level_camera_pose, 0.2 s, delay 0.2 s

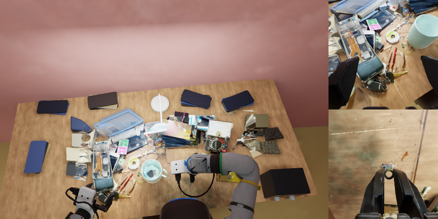R 107 985 206, -3 100 0, -5 -1 100, 11. L -227 854 116, 29 57 77, 94 -3 -33, 82. Camera 1030, -1 89 45, 100 1 0
R527746302497600500495499600011 L443714279529557577594497467082

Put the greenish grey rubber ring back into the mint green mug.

R526745302497600500492500600000
